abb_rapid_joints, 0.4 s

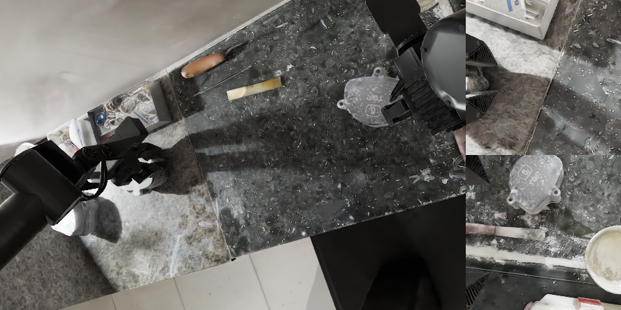R joints 53 -124 -16 -122 -138 24 -34, 290 -296 141, 0 0 -100, 14 -99 0, 103. L joints 99 127 63 -96 47 48 -21, 382 318 26, 0 -2 -100, -93 -36 0, 33. Camera 246 -295 851, 9 45 -89, -31 -83 -46
T_ROB_R: MoveAbsJ [52.7,-124.0,-16.4,-122.2,-138.0,23.9,-33.6], vmax, fine, tool0;
T_ROB_R: g_MoveTo 103.0;
T_ROB_L: MoveAbsJ [99.4,126.7,62.7,-96.4,46.6,47.9,-21.2], vmax, fine, tool0;
T_ROB_L: g_MoveTo 32.7;

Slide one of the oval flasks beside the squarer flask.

T_ROB_L: MoveAbsJ [98.8,123.3,61.2,-96.3,44.6,45.9,-22.6], vmax, fine, tool0;
T_ROB_L: g_MoveTo 32.5;
